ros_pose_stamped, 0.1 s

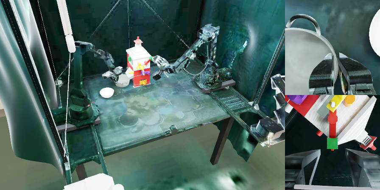R 117 -76 239, 97 19 -17, 1 65 76, 41. L 240 182 45, -22 -16 -96, -27 96 -10, 4. Camera -1021 484 936, 73 -30 -62, -38 -93 0
right_pose: {position: {x: 0.1166, y: -0.0765, z: 0.2395}, orientation: {x: 0.257, y: 0.721, z: 0.328, w: 0.553}}
right_gripper: {position: 0.0411}
left_pose: {position: {x: 0.2398, y: 0.1822, z: 0.0450}, orientation: {x: 0.128, y: -0.982, z: 0.067, w: 0.120}}
left_gripper: {position: 0.0035}

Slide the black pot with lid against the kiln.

right_pose: {position: {x: 0.1164, y: -0.0764, z: 0.2396}, orientation: {x: 0.257, y: 0.721, z: 0.328, w: 0.554}}
right_gripper: {position: 0.0418}
left_pose: {position: {x: 0.2388, y: 0.1745, z: 0.0460}, orientation: {x: 0.134, y: -0.981, z: 0.068, w: 0.120}}
left_gripper: {position: 0.0007}
